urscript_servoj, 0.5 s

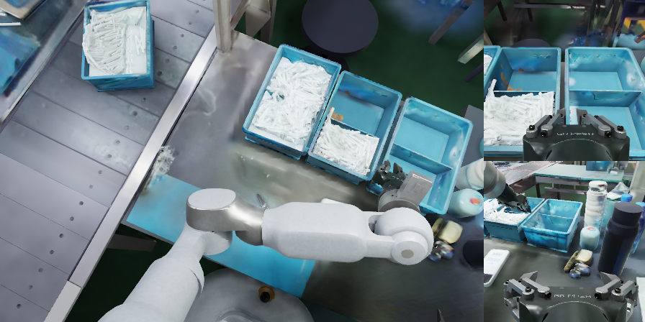R joints -120 73 70 135 21 -31 -38, 308 -328 174, 80 25 -55, 29 -96 -2, 102. L joints 25 -85 34 -88 -88 23 -84, 575 -92 130, 70 1 -71, 2 -100 1, 18. Camera 207 144 990, 24 11 -97, 44 -90 0
servoj([-2.0859, 1.2657, 1.2266, 2.3494, 0.3625, -0.5469, -0.6688]) # right
rq_move(0) # right
servoj([0.4361, -1.4780, 0.5907, -1.5313, -1.5372, 0.4079, -1.4705]) # left
rq_move(209) # left

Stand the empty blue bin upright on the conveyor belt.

servoj([0.4136, -1.4707, 0.6110, -1.4727, -1.5316, 0.3927, -1.4096]) # left
rq_move(210) # left
